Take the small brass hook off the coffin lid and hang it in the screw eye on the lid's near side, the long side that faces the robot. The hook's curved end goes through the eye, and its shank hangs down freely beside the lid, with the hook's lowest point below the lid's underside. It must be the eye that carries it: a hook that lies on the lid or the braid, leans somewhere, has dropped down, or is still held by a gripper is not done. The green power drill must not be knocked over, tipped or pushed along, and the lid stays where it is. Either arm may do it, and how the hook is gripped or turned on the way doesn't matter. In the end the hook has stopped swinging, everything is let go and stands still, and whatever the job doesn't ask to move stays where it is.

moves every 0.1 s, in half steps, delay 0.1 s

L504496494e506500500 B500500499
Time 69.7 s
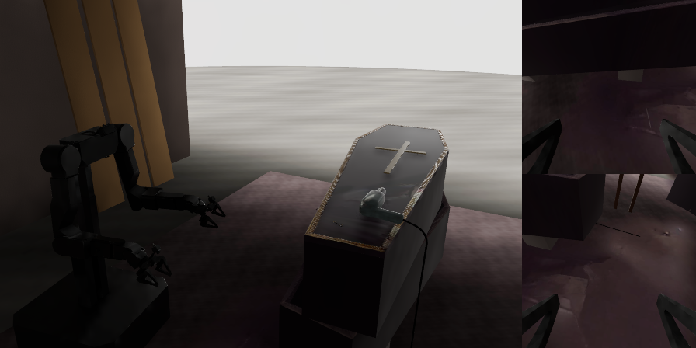C520 R405763652578552465466487407099e291740684 L453760779584551482471516406099e344739821

L513480476496504499500e521496499
L527456446490512497500e545490497
L545426418487518494500e575482495
L555406404487522494500e598470495
L552396390488526496500e612460494
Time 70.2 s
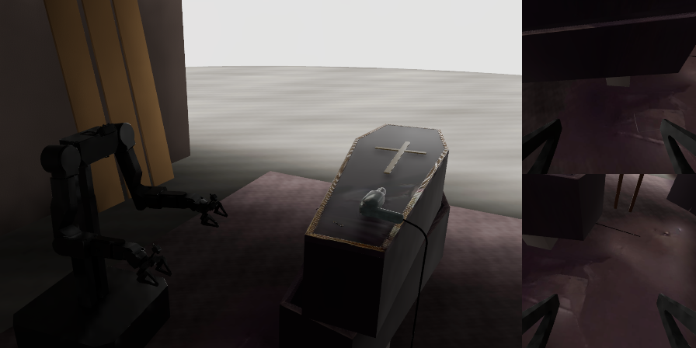C520 R405763652578552465466487407099e291740684 L457752766582550471462509408100e352737820

L545388382489530498500e621448495
L537380377492534501500e630432494
L529376384500534500500e633416493
L519376391504536501500e632398495
L506384404510536505500e626382497
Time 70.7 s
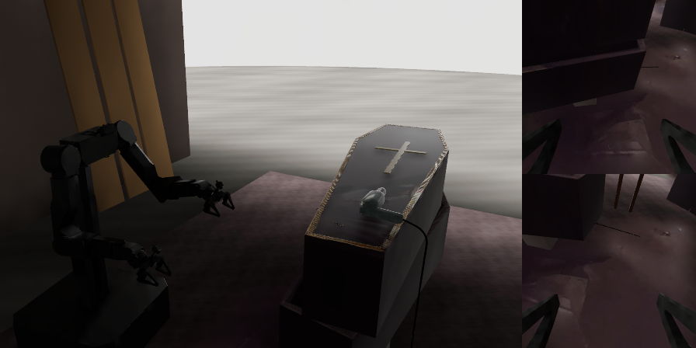C520 R405763652578552465466487407099e291740684 L463722732565550442434498425099e383718818

L502394429517532507500e617368501
L500404451524530506500e604358506
L498416477529524509500e588348509
L501424504533516509500e571342515
L508430527536510511500e555340519
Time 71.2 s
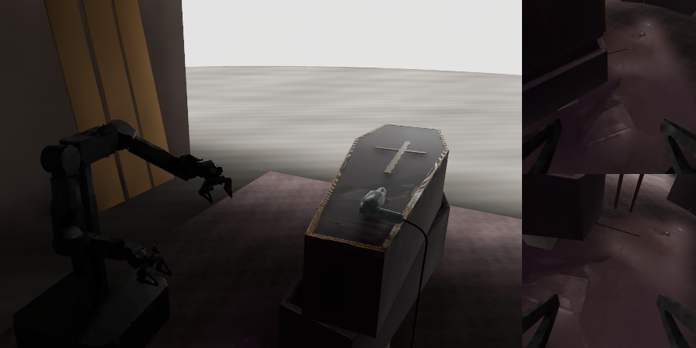C520 R405763652578552465466487407099e291740684 L459702719543566438418500443099e406689818

L509434548536504513500e538342523
L516436569536498513500e522348526
L516438581533494514500e506358530
L520438591529488515500e494368532
L516440594526484514500e486380533
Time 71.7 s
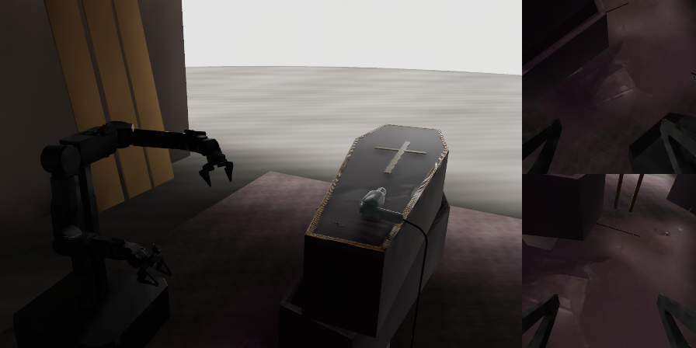C520 R405763652578552465466487407099e291740684 L458687731528587459415502447099e413653823

L514442593522482513500e479396531
L507446585517482513500e477410530
L508450576515484512500e475426526
L505456562510486509500e478442523
L506466547505488507500e483458519
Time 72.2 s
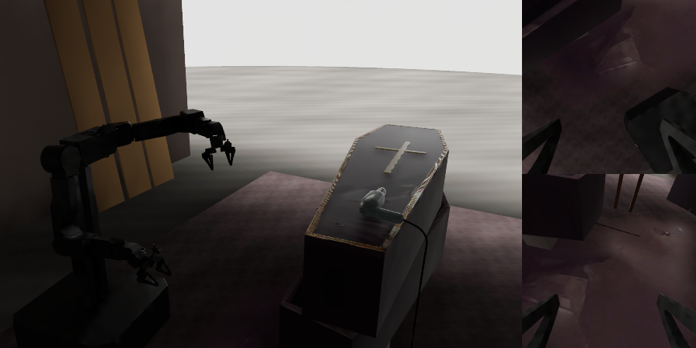C520 R405763652578552465466487407099e291740684 L458674751518596479422501437099e409630829

L503480533503492503500e488476515
L507490519e494488508
L503494509
L503494508
L504492505
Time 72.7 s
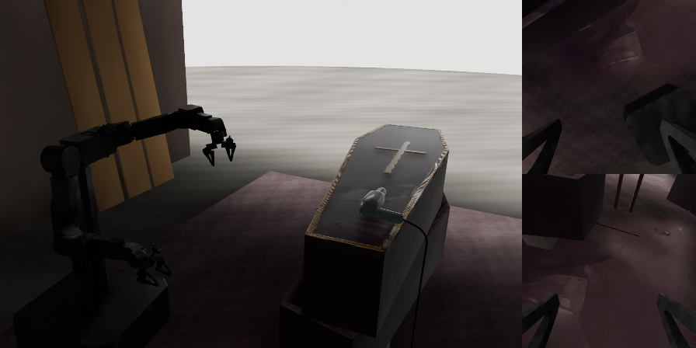C520 R405763652578552465466487407099e291740684 L458673754517597481424501435099e408626830

L504492505
L504492505
L504492505
L502492506
L502494506
L502498506
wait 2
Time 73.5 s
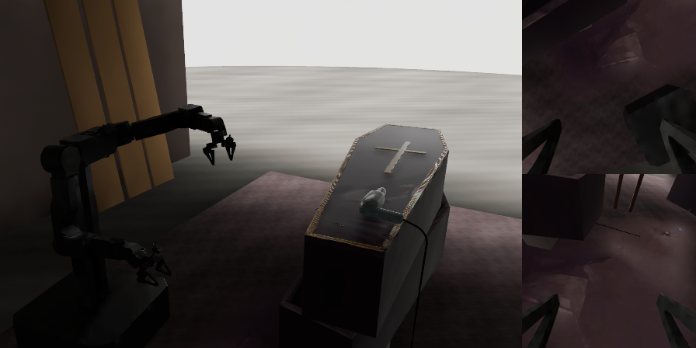C520 R405763652578552465466487407099e291740683 L458672755517597481424501435099e408625830

B505500499
B510500497
B515500496
B518499496
B520499496
B520499495
B520499495
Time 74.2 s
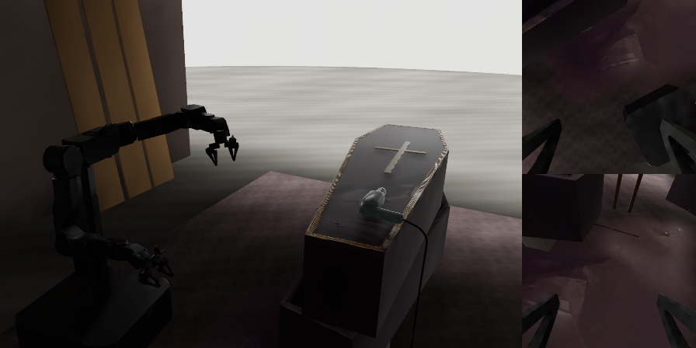C520 R407763649577552464466487407099e294740682 L462672753517597481424501435099e412625828

B520499495
B520498496
B521498496
B521498496
B521498495
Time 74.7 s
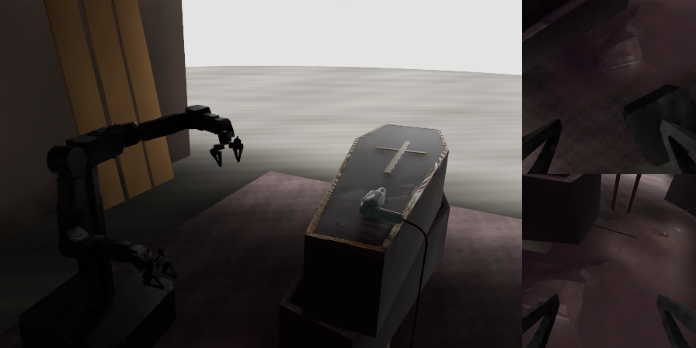C520 R412763646577552463465487407099e299740680 L468672748517597481423501436099e418625825

B521498495
B520498495
B520498495
B520498495
B520498495
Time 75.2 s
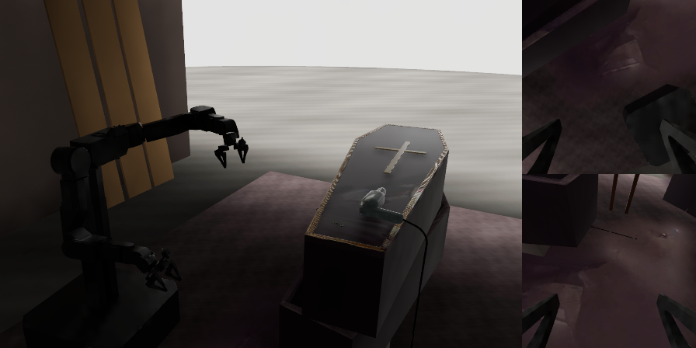C520 R416763642577552463464487408099e304740677 L473672744517597481422501437099e424625821

B520498496
B520498496
B520498496
B521499495
B521499495
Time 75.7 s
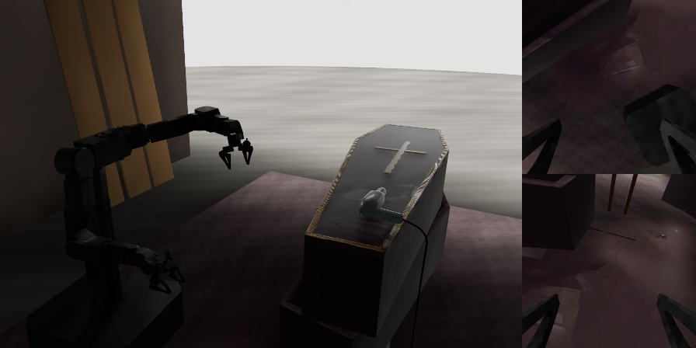C520 R421763638576552462462487408099e309740675 L479672739516597480422501438099e431625817

B521499495
B521498495
B520498495
B520498496
B520498496
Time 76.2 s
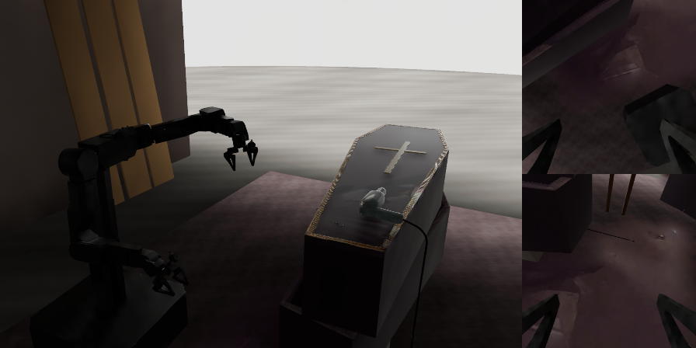C520 R425763634576552461461487409099e313740672 L485672734516597480421501439099e438625813

B520498495
B520498495
B520498495
B520498495
B521498496
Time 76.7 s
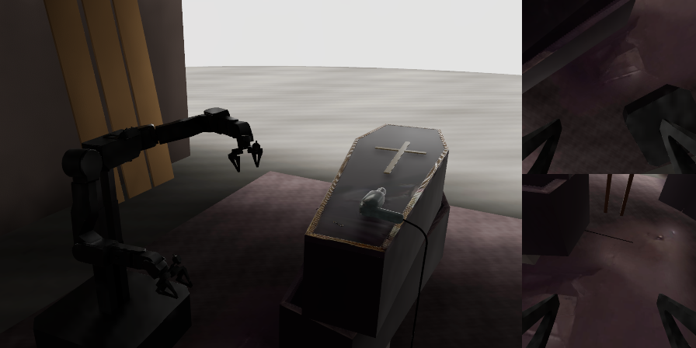C520 R429763630575552460460487409099e317740670 L489672730516597480420501440099e443625809

B521498496
B521498495
B521498495
B520498495
B520499495
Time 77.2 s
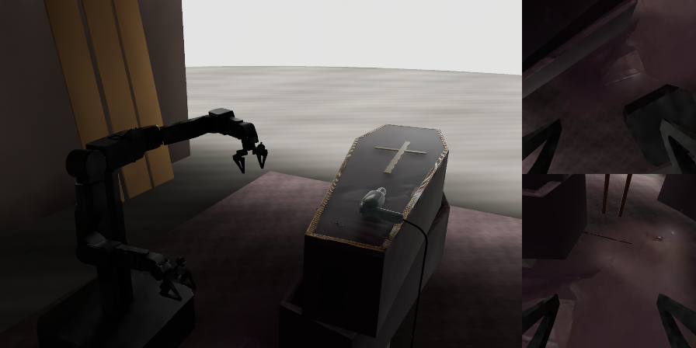C520 R433763626575552459459487410099e322740667 L495672726516597480420501441099e449625805

B520499496
B520499496
B520498496
B521498495
B521498495
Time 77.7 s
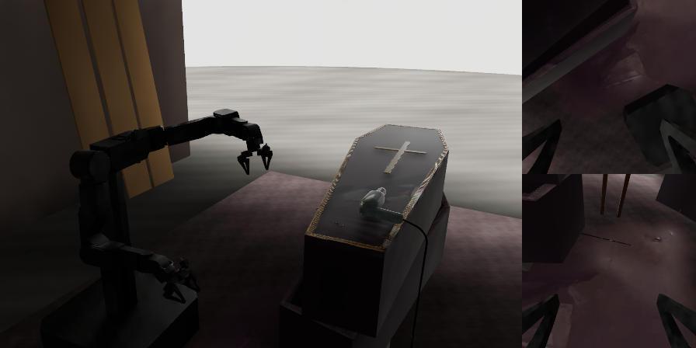C520 R438763622574552458458487410099e327740664 L500672721515597480419501441099e456625800

B521498495
B521498495
B520498495
B520498495
B520498496
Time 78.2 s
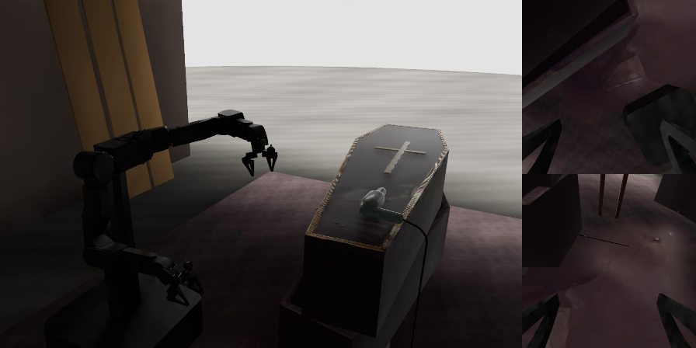C520 R442763618574552457457487411099e332740661 L506672716515597479418501443099e462625796

B520498496
B520498496
B520498495
B521499495
B521499495
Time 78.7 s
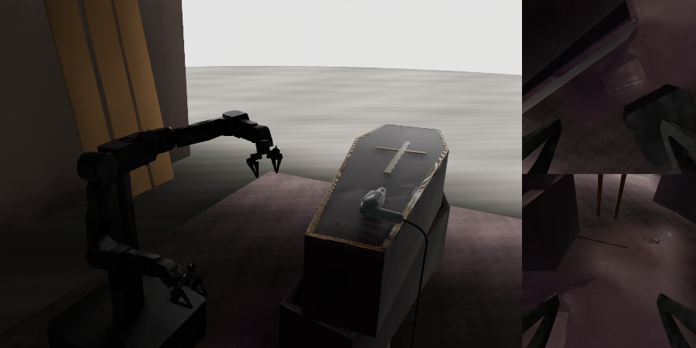C520 R445763614573552457456487411099e336740659 L510672711515597479418501443099e468625792

B521499495
B521498496
B520498495
B520498495
B520498495
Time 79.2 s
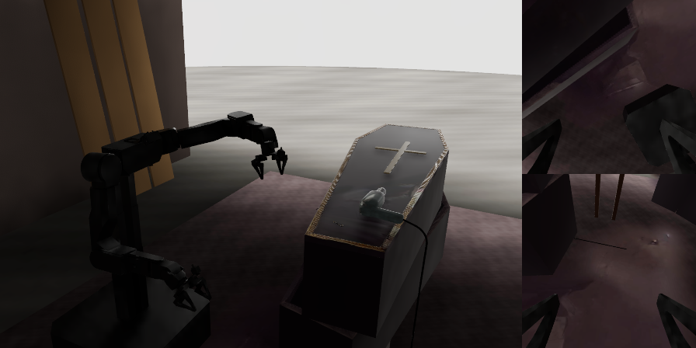C520 R450763610573552456455487412099e341740655 L516672706515597479417501444099e474625787

B520498495
B521498496
B521498496
B521498496
B520499496
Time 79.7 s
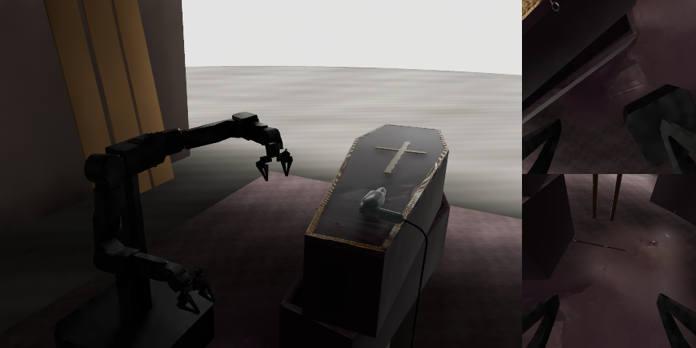C520 R453763605572552455454487412099e345740652 L521672701515597479416501445099e480625783

B520499495
B520499495
B520498495
B521498495
B521498496
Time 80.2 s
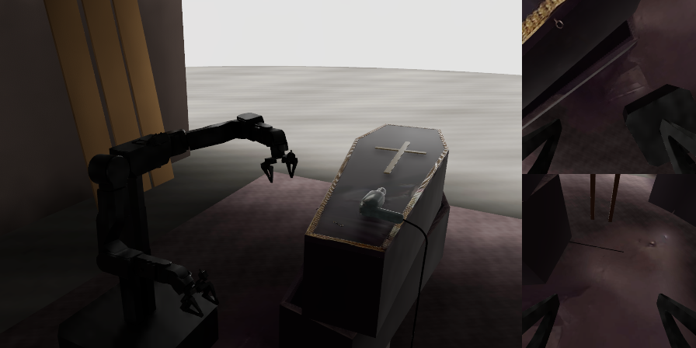C520 R457763601572552454453487413099e349740650 L526672696514597479416501446099e486625778

B521498495
B521498495
B520498495
B520498495
B520498496
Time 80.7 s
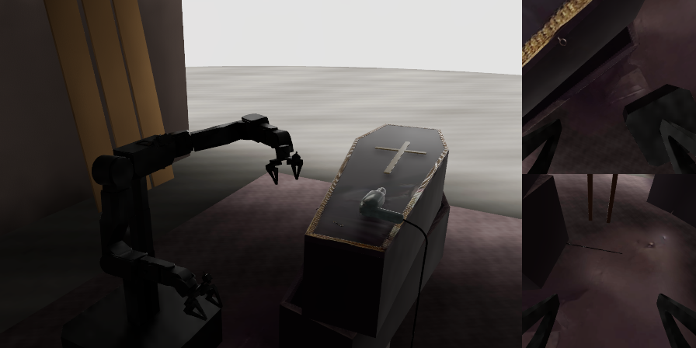C520 R461763597571552453452487413099e354740646 L531672691514597479415501447099e492625773

B520498496
B521499496
B521499495
B521499495
B521498495
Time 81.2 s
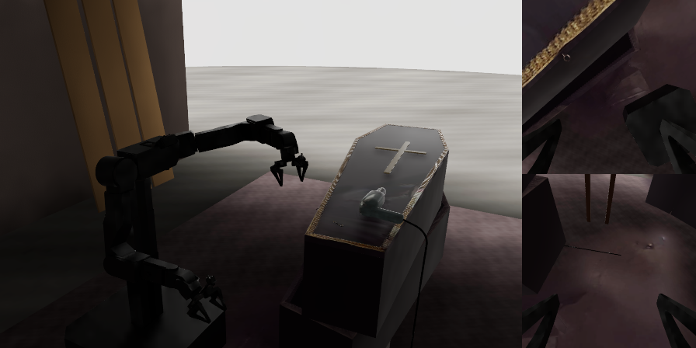C520 R465763593571552452451487414099e358740643 L536672686514597479414501448099e498625769

B520498495
B520498496
B520498496
B520498495
B521498495
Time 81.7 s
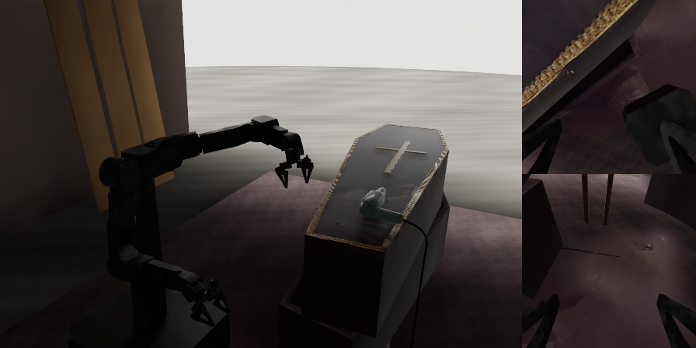C520 R469763588570552452450487414099e362740640 L540672681514597478414501449099e503625764

B521498495
B521499495
B521499496
B520499496
B520498496
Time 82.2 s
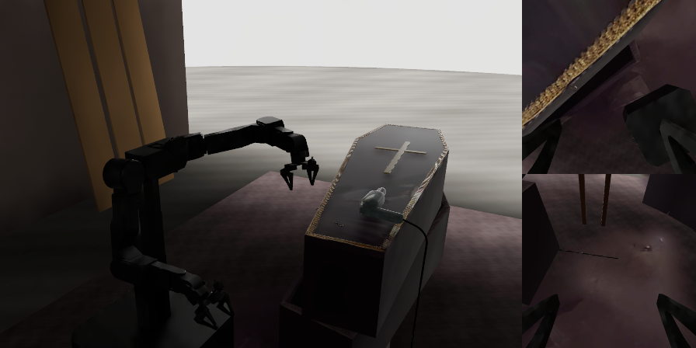C520 R472763584570552451449487415099e366740637 L545672676513597478413501450099e509625760

B520498495
B520498495
B521498495
B521498495
B521498496
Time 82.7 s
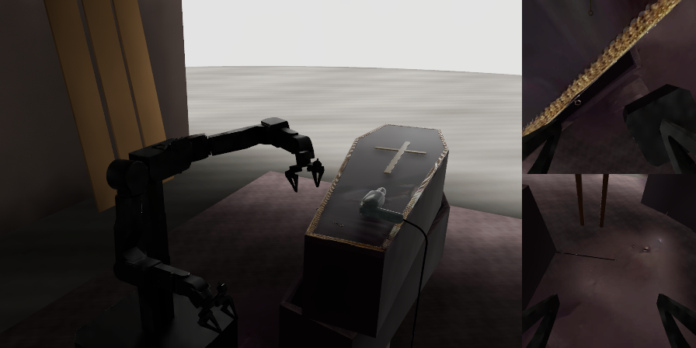C520 R476763579569552450448487415099e371740634 L550672670513597478413501451099e515625754

B521499496
B521499496
B520499495
B520498495
B520498495
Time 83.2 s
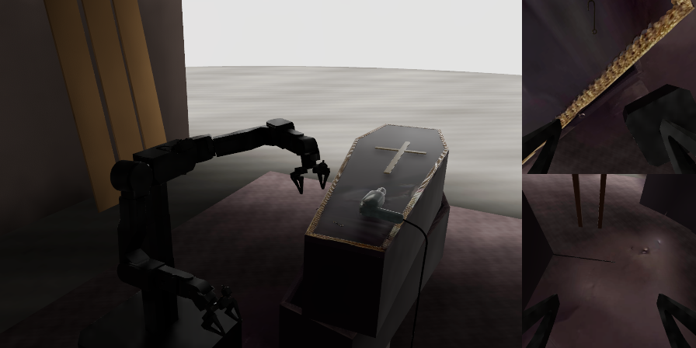C520 R479763575568552449447487416099e375740630 L554672665513597478412501452099e520625750

B520498495
B521498496
B521498496
B521499496
B521499495
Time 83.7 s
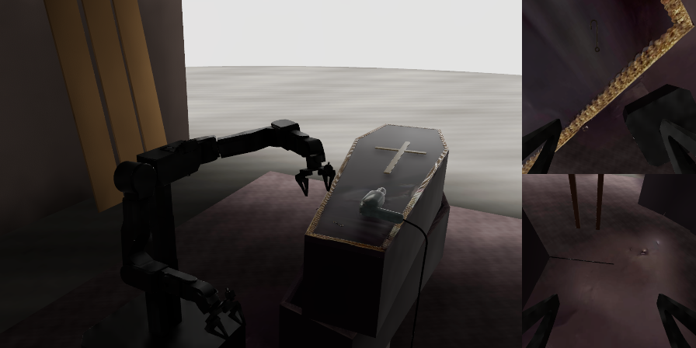C520 R483763571568552449447487416099e379740627 L558672660513597478412501453099e525625745

B516499496
B510499498
B506499499
hold
hold
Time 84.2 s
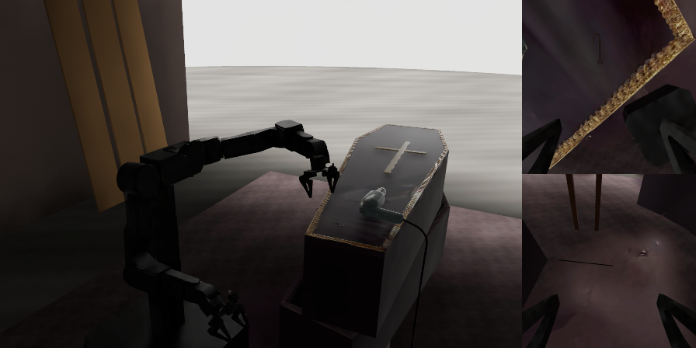C520 R485763568568552448446487417099e382740625 L561672657512597478411501454099e529625742

hold
hold
L512514482500500500470
L523528466500500500470
L532548453501498502460
L528566455503500505471e504506433
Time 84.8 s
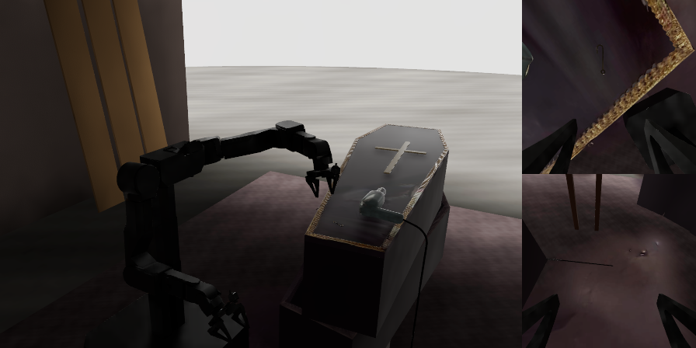C520 R485763568568552448446487417099e382740625 L565673651513596475411500454056e529625737

L527564468505498504483e501502442
L525544484506496501484
L521526481501498497486
L516532485502498499492
L509540487
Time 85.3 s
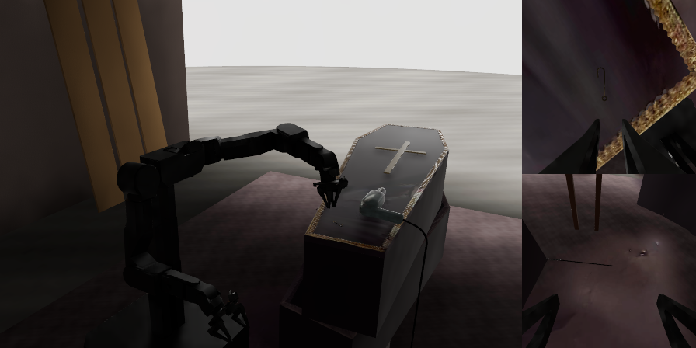C520 R485763568568552448446487417099e382740625 L570681645513596476412500453022e530626727

L505538490e500506474
L504528495e497498481
L503522498
L505510492
L503512491
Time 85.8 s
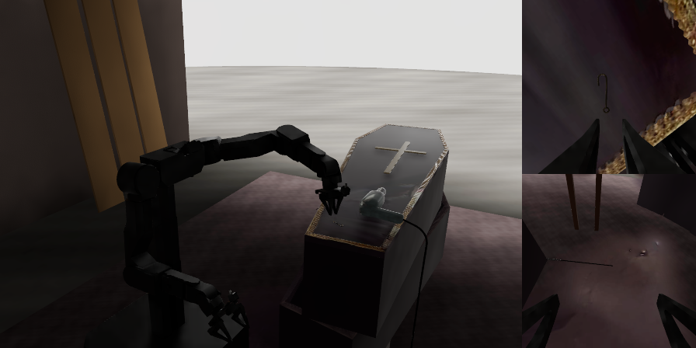C520 R485763568568552448446487417099e382740625 L572686644512597478412500453022e530627724

L502518489
L500518493
L498518497
L497520499e499502491
L497520499
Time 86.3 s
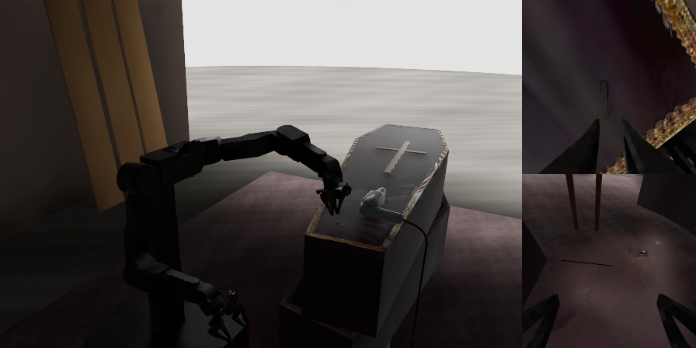C520 R485763568568552448446487417099e382740625 L573687643513596476412500453022e529627722

L497514499
L497508495
L497508495
L496508498
L498504501
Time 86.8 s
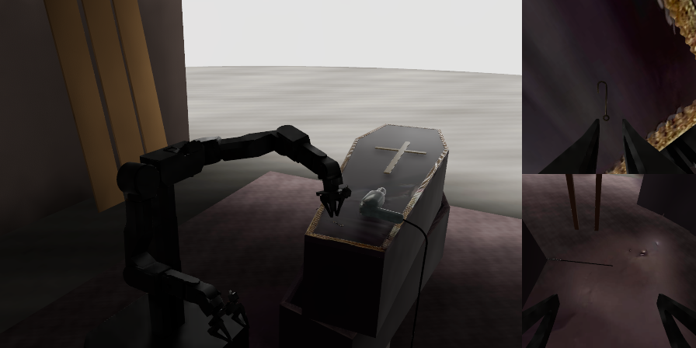C520 R485763568568552448446487417099e382740625 L572688642512597477412500453022e529627721

L499504503
L499504503
L499504503
L499504503
L499504503
L499504503
L498504501
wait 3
L503508498
L507512496
L507516496
L505518492
L505516492
L505516492
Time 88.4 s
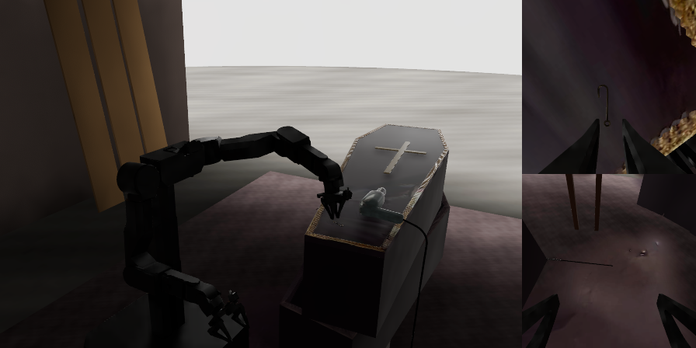C520 R485763568568552448446487417099e382740625 L573690641512597477412500453022e530628720

L506518494
L505520497
L502518496
L502514499
L501512497
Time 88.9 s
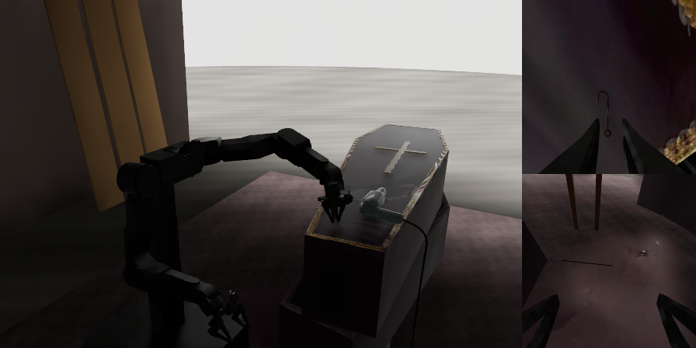C520 R485763568568552448446487417099e382740625 L574693641511597477412499453022e530630719

L501512497
L501514497e498498489
L501514497e498498489
L500500500
hold
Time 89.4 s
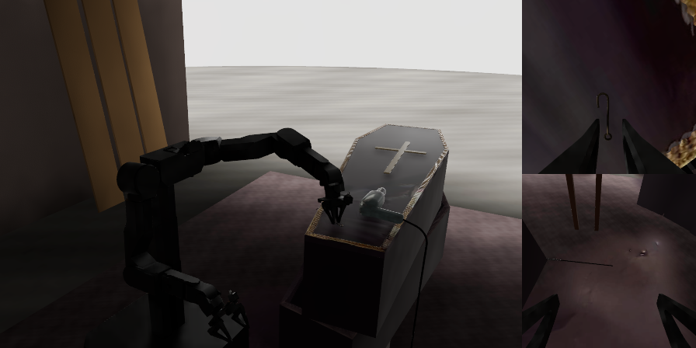C520 R485763568568552448446487417099e382740625 L574694641512597477412500453022e530630718

L499498498
hold
L500500500
L499504498
L499504498500500500489
L500506500500500500489
L498506501500500500489
L497506499
L498506501501500502493
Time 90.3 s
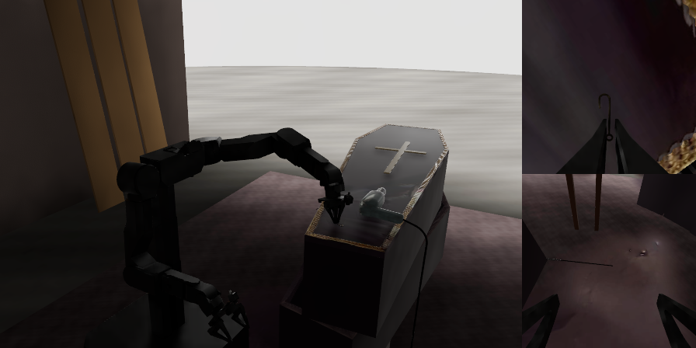C520 R485763568568552448446487417099e382740625 L574694641513596477412500453006e530629718

L497506499
L497506499
L496506498
L496506498
L496494500
L496482500
L495466503
L497452502
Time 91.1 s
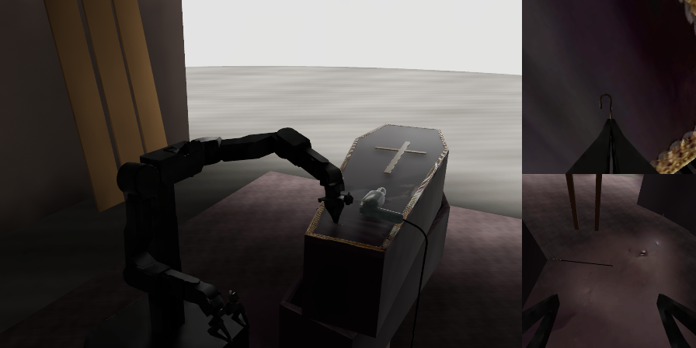C520 R485763568568552448446487417099e382740625 L574694642511597478412500453000e529629718

L497442499
L498442501
L498462501
L500478500
L499484498
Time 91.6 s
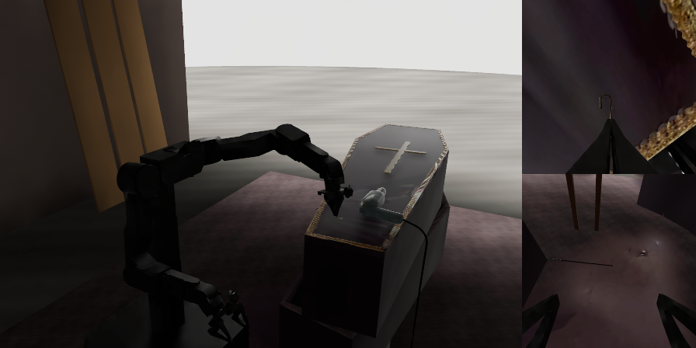C520 R485763568568552448446487417099e382740625 L574687642512597478412500453000e529625719

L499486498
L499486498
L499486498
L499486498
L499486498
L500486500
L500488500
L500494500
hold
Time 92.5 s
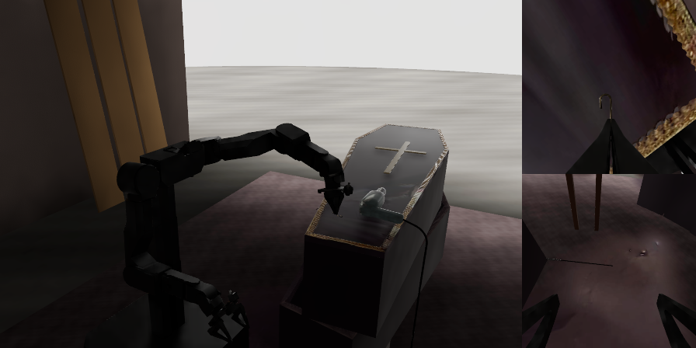C520 R485763568568552448446487417099e382740625 L574685642512597477412500453000e528624722

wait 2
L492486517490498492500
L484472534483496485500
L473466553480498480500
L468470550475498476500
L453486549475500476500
